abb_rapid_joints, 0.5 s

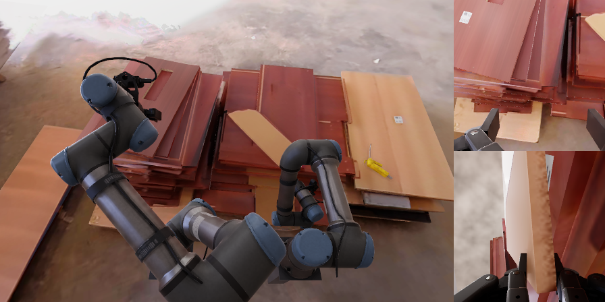R joints -90 -186 -114 107 109 85, 493 -300 27, 92 32 -21, -20 -7 -98, 25. L joints -45 -54 -111 -84 71 41, 376 320 610, 46 0 -89, -1 -100 -1, 87. Camera -182 28 1285, 54 0 -84, 1 -100 0
T_ROB_R: MoveAbsJ [-90.4,-185.9,-114.0,107.1,108.7,85.1], vmax, fine, tool0;
T_ROB_R: g_MoveTo 25.3;
T_ROB_L: MoveAbsJ [-45.0,-54.5,-111.2,-83.7,71.2,41.4], vmax, fine, tool0;
T_ROB_L: g_MoveTo 86.9;

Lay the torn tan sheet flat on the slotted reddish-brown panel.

T_ROB_R: MoveAbsJ [-90.5,-183.4,-116.3,109.3,108.9,85.7], vmax, fine, tool0;
T_ROB_R: g_MoveTo 0.1;
T_ROB_L: g_MoveTo 87.6;
